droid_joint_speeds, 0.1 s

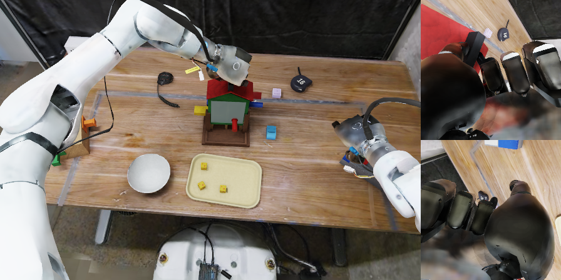R joints -106 -68 40 -148 -55 -12 42, 438 -325 239, 28 -22 -93, -96 -15 -26, 35, tips 3 -135 244, 3 -179 244, 13 -139 144, 30 -147 140, 45 -146 122. L joints -22 30 70 -76 92 -58 15, 641 -17 254, 58 -2 -81, -1 -100 2, 14, tips -36 147 235, -37 170 235, -17 145 149, 0 151 138, 18 158 128. Camera 38 19 900, 52 2 -86, 4 -100 0

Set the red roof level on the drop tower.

[0.00, 0.00, 0.00, 0.00, 0.00, 0.00, 0.00, 0.62, 0.000, 0.000, 0.000, 0.000, 0.000, 0.000, 0.000, 0.000, 0.000, 0.000, 0.000, 0.000, 0.000, 0.000, 0.000, 0.00, 0.00, -0.01, -0.01, -0.01, -0.01, -0.01, 1.00, 0.000, 0.000, 0.000, 0.000, 0.000, 0.000, 0.000, 0.000, 0.000, 0.000, 0.000, 0.000, 0.000, 0.000, 0.000]
